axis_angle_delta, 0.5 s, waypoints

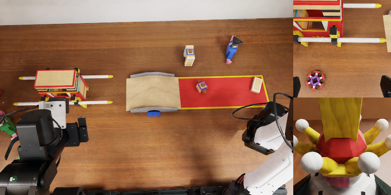R 224 -524 50, 2 -97 -25, -100 -2 -2, 60. L 233 253 195, 65 2 -76, 2 -100 -1, 89. Camera 66 30 793, 36 -1 -93, -3 -100 0

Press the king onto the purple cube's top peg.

right position: 0.0 0.0 -1.8; rotation: -0.04 1.00 -0.04 1.5; gripper: 1.9
left position: 0.0 0.0 0.0; rotation: -0.64 0.71 -0.28 0.4; gripper: 9.1
